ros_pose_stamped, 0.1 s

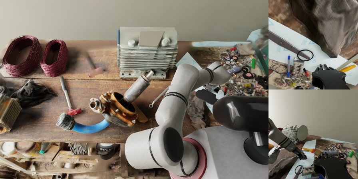R 422 -296 172, 81 47 -35, 51 -86 0, 8. L 478 -135 15, 41 -32 -85, 61 79 0, 11. Camera -135 280 780, 62 1 -78, 1 -100 0
right_pose: {position: {x: 0.4223, y: -0.2962, z: 0.1717}, orientation: {x: -0.793, y: -0.216, z: -0.550, w: 0.149}}
right_gripper: {position: 0.0082}
left_pose: {position: {x: 0.4777, y: -0.1346, z: 0.0152}, orientation: {x: 0.309, y: 0.912, z: -0.087, w: 0.256}}
left_gripper: {position: 0.0113}

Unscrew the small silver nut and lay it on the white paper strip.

right_pose: {position: {x: 0.4223, y: -0.2962, z: 0.1717}, orientation: {x: -0.793, y: -0.216, z: -0.549, w: 0.149}}
right_gripper: {position: 0.0492}
left_pose: {position: {x: 0.4772, y: -0.1351, z: 0.0181}, orientation: {x: 0.309, y: 0.911, z: -0.089, w: 0.257}}
left_gripper: {position: 0.0399}
